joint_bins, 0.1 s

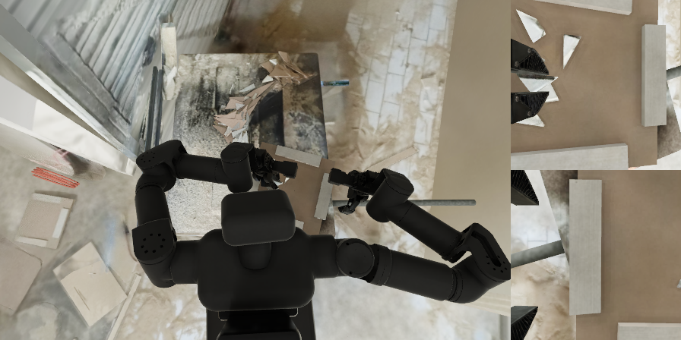R joints 82 -73 -64 -153 -18 59 52, 237 -331 37, 5 16 -98, 95 -30 0, 108. L joints -67 19 -79 -132 13 89 -57, 279 -77 67, -10 -33 -94, -96 29 0, 22. Camera -17 -7 1164, 30 0 -95, -2 -100 -1

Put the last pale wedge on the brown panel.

128 128 128 128 128 128 128 255 126 121 127 134 149 128 147 0
